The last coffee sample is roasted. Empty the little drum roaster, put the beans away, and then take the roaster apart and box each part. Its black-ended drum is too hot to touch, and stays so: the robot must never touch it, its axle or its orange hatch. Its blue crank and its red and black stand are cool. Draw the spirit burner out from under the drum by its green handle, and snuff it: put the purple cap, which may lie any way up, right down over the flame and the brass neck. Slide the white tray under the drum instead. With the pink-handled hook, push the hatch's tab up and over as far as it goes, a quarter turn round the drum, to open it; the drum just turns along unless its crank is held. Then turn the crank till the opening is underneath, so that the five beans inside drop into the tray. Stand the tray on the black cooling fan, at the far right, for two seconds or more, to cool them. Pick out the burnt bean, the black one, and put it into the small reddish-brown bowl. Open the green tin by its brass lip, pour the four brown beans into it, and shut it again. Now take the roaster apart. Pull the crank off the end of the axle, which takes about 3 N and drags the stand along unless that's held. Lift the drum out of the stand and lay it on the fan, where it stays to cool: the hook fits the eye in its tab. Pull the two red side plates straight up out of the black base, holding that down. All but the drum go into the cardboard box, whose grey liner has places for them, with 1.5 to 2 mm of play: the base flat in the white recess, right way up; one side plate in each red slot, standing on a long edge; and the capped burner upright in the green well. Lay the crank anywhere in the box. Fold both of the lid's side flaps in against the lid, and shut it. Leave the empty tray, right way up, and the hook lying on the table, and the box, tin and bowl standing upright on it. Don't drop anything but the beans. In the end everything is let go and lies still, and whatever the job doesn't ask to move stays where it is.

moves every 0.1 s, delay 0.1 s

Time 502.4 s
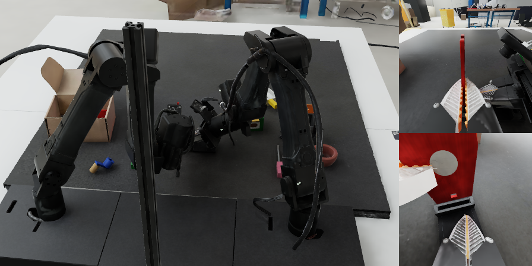C537 R490700518421557523528501596000 L484684517511519598599495490004

R509519488492502495500
R509519488492502495500
R509519488492502495500 L500494492500500498497
R509519488492502494500 L501489484500499497497
R509519488492502495500 L497485477499498498497
R509519488492502495500 L494486475498497499497
R509519488492502495500 L489487483496494497497
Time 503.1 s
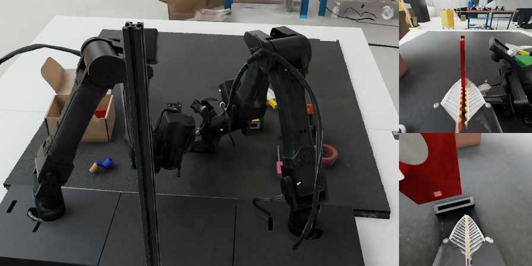C537 R490700518421557523528501596000 L485678511511518598599493490004

R509519488492502495500 L487488491494492495497
R509519488492502495500 L478491502489488493497
R509519488492502495500 L472494509485486491497
R507500493496500498500 L467494513482483488497
R505481499500499501500 L461497515479482486497
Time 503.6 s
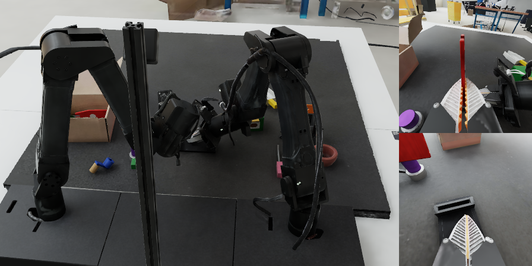C537 R490700518421557523528501596000 L478669512501526596598479504004

R505466504503499503500 L458500514476481484497
R505452510506498504500 L456501513473480481497
R512445504506500504500 L455503513470478478497
R518440497505501503500 L455504512468477475497
R532437497506514502500 L455507511467476472497
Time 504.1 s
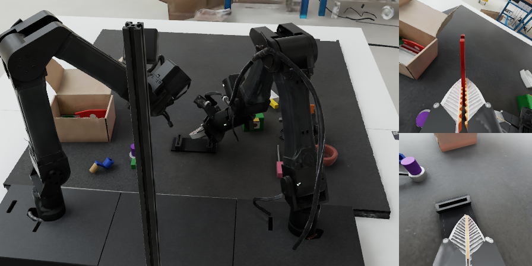C537 R494692518423558525532502595000 L460665521486552585583459538004

R547442496504527501500 L456509510466476470497
R562455486499539500500 L457517508463475470497
R571464481495547499500 L460522507461475470497
R576469474494551498500 L464522505461475469497
R578472472494552498500 L467525503460476468497
